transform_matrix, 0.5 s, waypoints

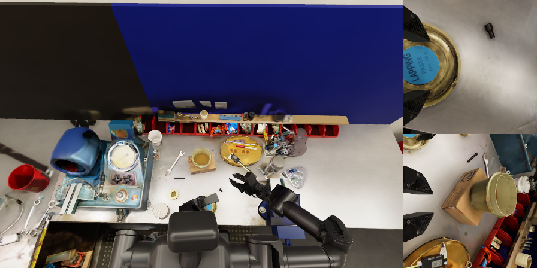R 388 -213 172, 49 59 -65, 77 -64 -1, 28. L 245 -66 19, 11 -33 -94, -94 -34 1, 74. Camera 61 -39 1402, 45 2 -89, 2 -100 -1
right matrix: 0.419 0.766 0.488 0.388 0.493 -0.643 0.587 -0.213 0.763 -0.005 -0.647 0.172; gripper: 0.028
left matrix: 0.324 -0.940 0.111 0.245 -0.880 -0.342 -0.329 -0.066 0.347 0.009 -0.938 0.019; gripper: 0.074

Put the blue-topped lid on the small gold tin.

right matrix: 0.418 0.766 0.488 0.388 0.493 -0.643 0.587 -0.213 0.763 -0.005 -0.646 0.172
left matrix: 0.319 -0.940 0.119 0.248 -0.883 -0.341 -0.323 -0.064 0.344 -0.002 -0.939 0.020; gripper: 0.020
